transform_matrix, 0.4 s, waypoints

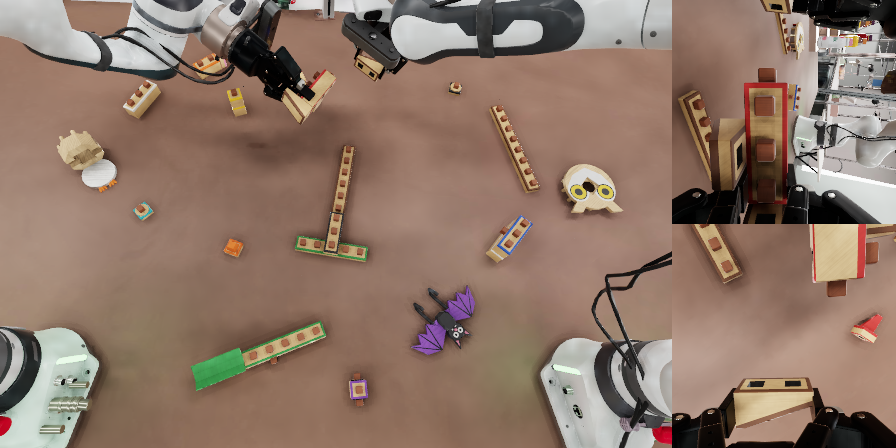R 647 -86 156, 18 15 -97, 53 82 22, 64. L 524 52 179, -48 -81 -32, -12 -30 95, 32. Camera 5 1 790, 37 -2 -93, 2 -100 3
right matrix: -0.826 0.534 0.180 0.647 0.559 0.815 0.149 -0.086 -0.067 0.224 -0.972 0.156; gripper: 0.064
left matrix: 0.867 -0.122 -0.483 0.524 -0.496 -0.300 -0.815 0.052 -0.046 0.946 -0.320 0.179; gripper: 0.032

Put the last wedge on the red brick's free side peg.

right matrix: -0.829 0.514 0.221 0.644 0.557 0.798 0.232 -0.020 -0.057 0.315 -0.947 0.185; gripper: 0.024
left matrix: 0.828 -0.232 -0.510 0.538 -0.555 -0.222 -0.801 0.043 0.072 0.947 -0.313 0.173; gripper: 0.000
